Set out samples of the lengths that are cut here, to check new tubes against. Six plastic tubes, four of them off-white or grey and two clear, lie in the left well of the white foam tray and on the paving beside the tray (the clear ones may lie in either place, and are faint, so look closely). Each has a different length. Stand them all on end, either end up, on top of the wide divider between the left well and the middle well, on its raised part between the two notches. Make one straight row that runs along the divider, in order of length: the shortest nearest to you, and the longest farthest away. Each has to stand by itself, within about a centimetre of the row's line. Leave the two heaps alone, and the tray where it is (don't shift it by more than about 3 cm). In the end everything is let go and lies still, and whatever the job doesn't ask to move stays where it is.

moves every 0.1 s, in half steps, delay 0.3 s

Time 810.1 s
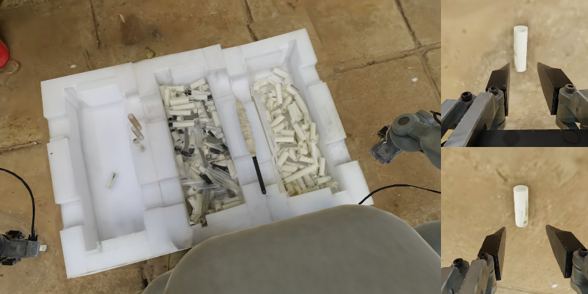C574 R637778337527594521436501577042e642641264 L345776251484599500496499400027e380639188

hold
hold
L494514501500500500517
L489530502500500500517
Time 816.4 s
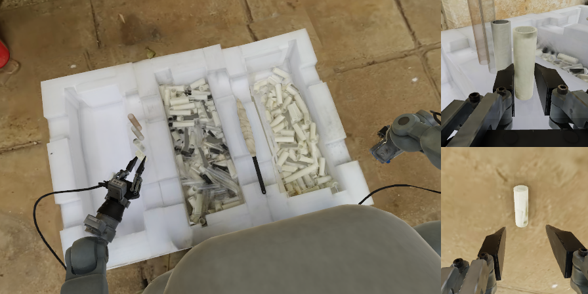C574 R637778337527594521436501577042e642641264 L439741316537517591593500463019e430684170

L500504510
L498504508
L499506506
L499508506
L499506506
L499504504
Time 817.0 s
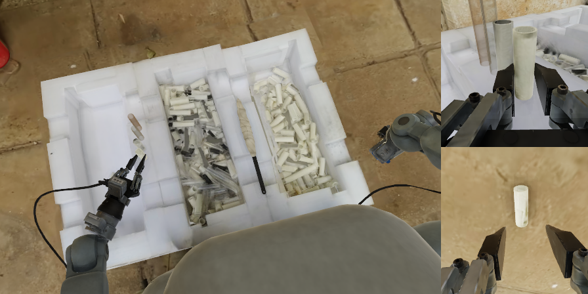C574 R637778337527594521436501577042e642641264 L438741318537517591593500463019e430685171

L501506502
L504506501
L504506501
L502506499
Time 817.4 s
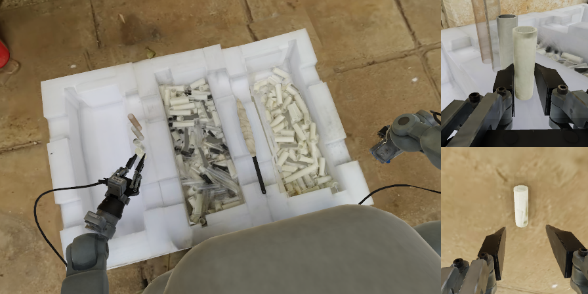C574 R637778337527594521436501577042e642641264 L438743319536517592593500463019e430685172

L502510499
L502512499
L500500500
L500500500500500500490
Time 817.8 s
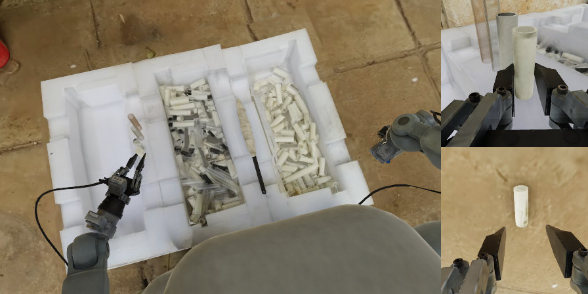C574 R637778337527594521436501577042e642641264 L438743319536516592593501463019e430686173

L500500498
hold
hold
hold
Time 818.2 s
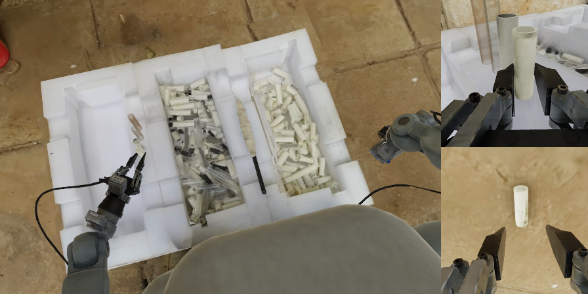C574 R637778337527594521436501577042e642641264 L438743319537516592593501463019e430686173

R503516503 L500500498500500500514
R507532506 L500500498500500500509
R513552507 L500500498500500500507
R519564508
R521558507 L497498495
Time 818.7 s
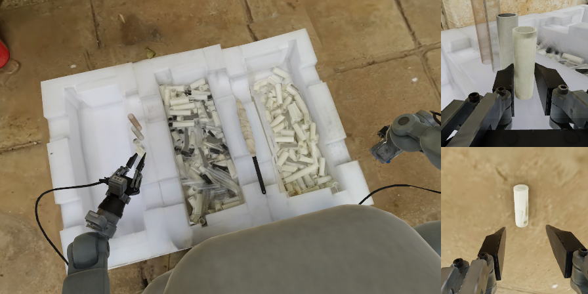C574 R637780337527594521436501577042e641643264 L438743319537516592593501463023e430686173

R519548506500504500500 L496496491
R515534508 L493492478
R511526507 L487488468
R507516504 L469480448
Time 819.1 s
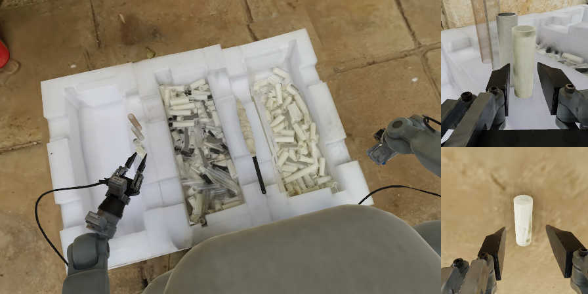C574 R640792339526594521436501577042e637652266 L437743318536516592593501463027e430685172

R503510503 L456472432
R501506502 L426466429
R498504501 L406460435
L405464451
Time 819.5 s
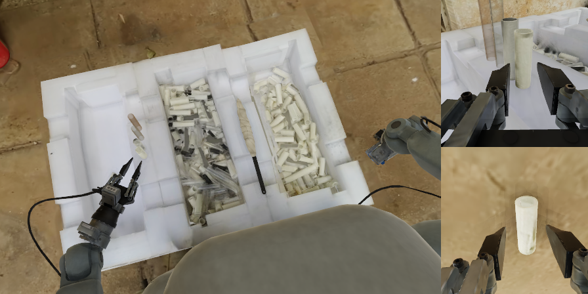C574 R642795340527594521437501578042e635655267 L433740311536515592593501463027e428681167

L421474461e485476486
L448484476e497492493
L462490485
L485498492
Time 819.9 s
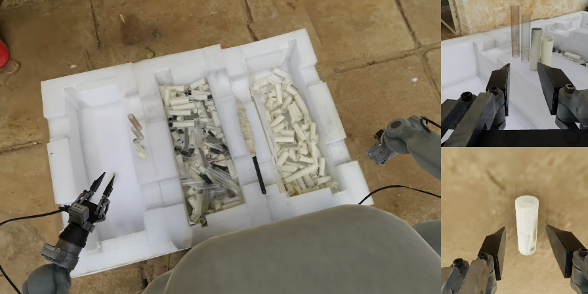C574 R642796340527594521437501578042e635656267 L417732299537515592593501463027e422672161

L493500496
hold
hold
hold
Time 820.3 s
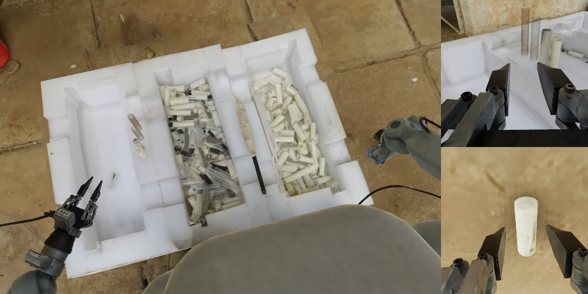C574 R642796340527594521437501578042e635656267 L411730297536515592593501463027e421671160

hold
R500500500500500500460
R500500500500500500460
R500500500500500500468
R500500500500500500482
R500500500500500500482
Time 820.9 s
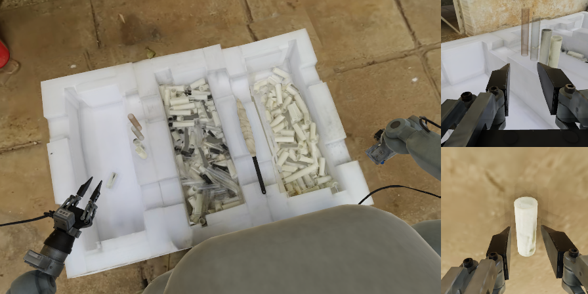C574 R642796340527594521437501578025e635656267 L411730297537515592593501463027e421670160

R500500500500500500482
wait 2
R499494498
R499490498
R494470492
R488452489
R464416486494502507490
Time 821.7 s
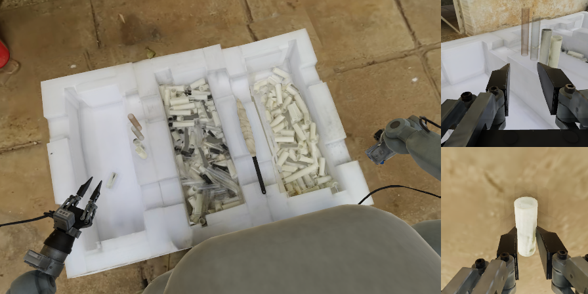C574 R641796340526594521437500577019e636655267 L411730297537516592593501463027e421670160

R442390482488504516490
R428374491487504522490
R421376494486506524490
R417378495483508527490
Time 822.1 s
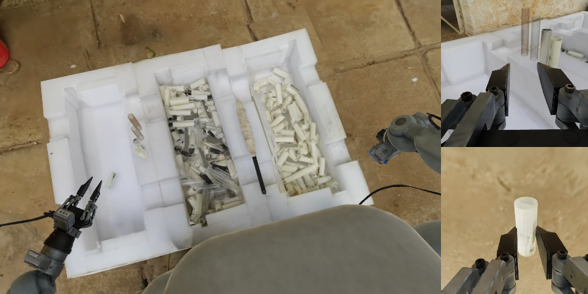C574 R637784336524596516439502579019e640646265 L411730297537516592593501463027e421670160

R419376494483508529490
R421376496483510529490
R424378492483510531490
R412388492482510533490
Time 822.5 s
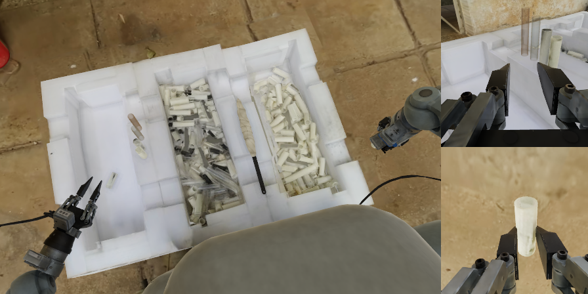C574 R622760332507600503444502583019e645630264 L411730297537516592593501463027e421670160

R406398490482512533490
R382430485484512535490
R377454482484514533490
R364478476484514535490e493552504
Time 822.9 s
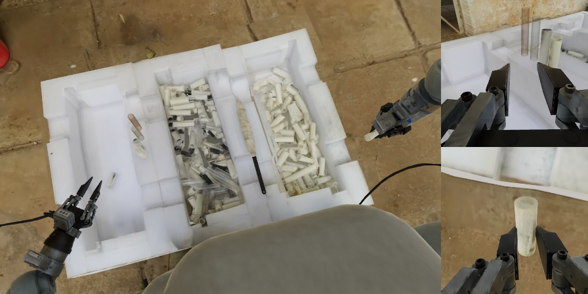C574 R604737329483598489451502587019e646622263 L411730297537516592593501463027e421670160

R362490476485514538490e491562504
R361498472485514538490
R363498472486514534490
R358496473488514534490
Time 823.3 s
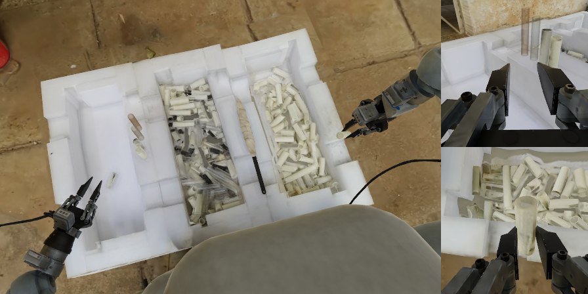C574 R578728325458588481460501591019e645628264 L411730297537516592593501463027e421670160

R359498471488514534490
R360500467488516532490
R358500467491516531490
R356498464493514529490e468588480
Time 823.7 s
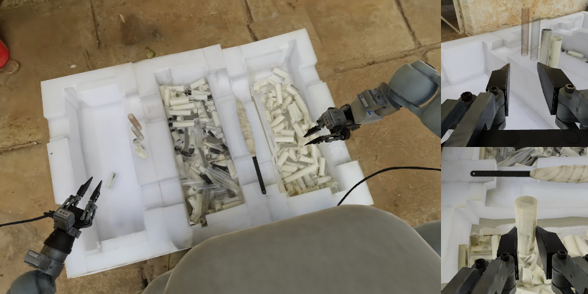C574 R550728321435573479470500595019e642640264 L411730297537516592593501463027e421670160

R354496466494514527490e459598474
R355494468494514525490
R357494471497512524490
R355496468497512520490
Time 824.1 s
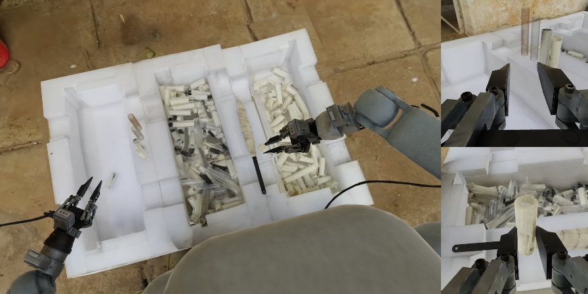C574 R521728315419556484481500598019e637655262 L411730297537516592593501463027e421670160

R354496466496512518490
R354496466496512516490e416592472
R354500466499510512490e405590468
R355506468498510510490
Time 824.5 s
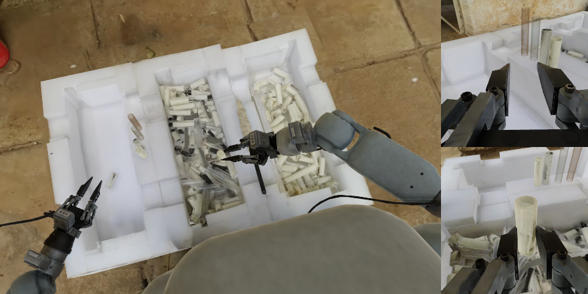C574 R488728310409542493492500600019e623675257 L411730297537516592593501463027e421670160

R357512471498510508490
R374542485499508506490
R388564496499506504490
R427568516
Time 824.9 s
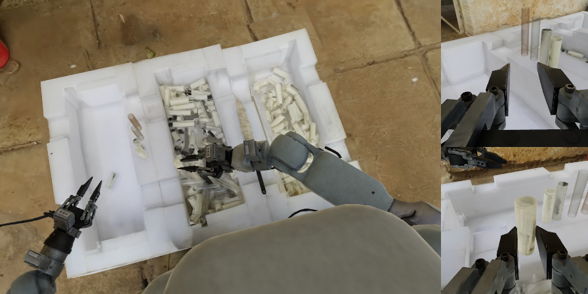C574 R462729305407536499499500600019e607690254 L411730297537516592593501463027e421670160

R452550522
R478532524
R487518513
R495510503
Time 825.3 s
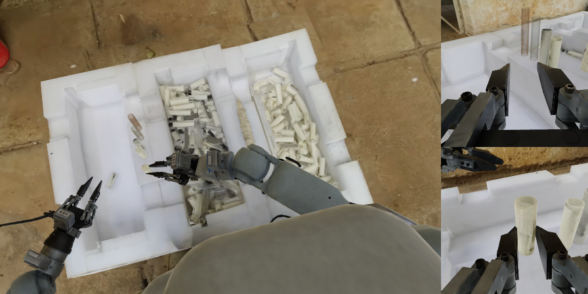C574 R442738305406533502502500600019e590698254 L411730297537516592593501463027e421670160

hold
hold
hold
hold
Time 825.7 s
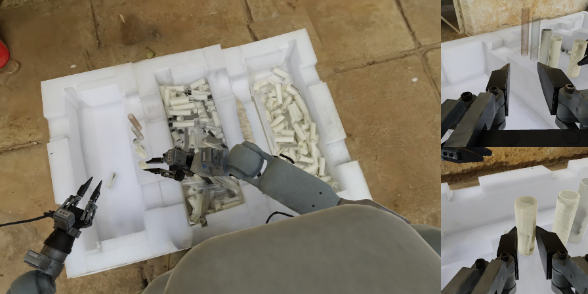C574 R440742307406534503503500600019e585699257 L411730297537516592593501463027e421670160

R499502504
R498504508
R500508510
R500508510
R501506506
R499504504
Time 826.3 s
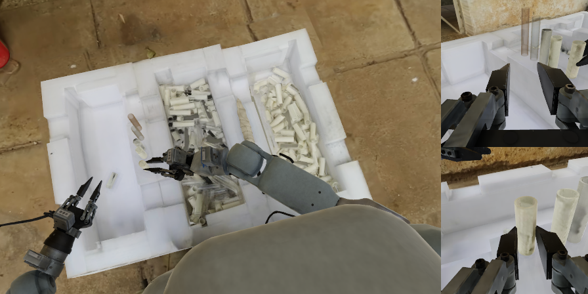C574 R440742308406534502503500600019e585699257 L411730297537516592593501463027e421670160

R500504502e505496515
R500506502e506494518
R503508503
R503510503
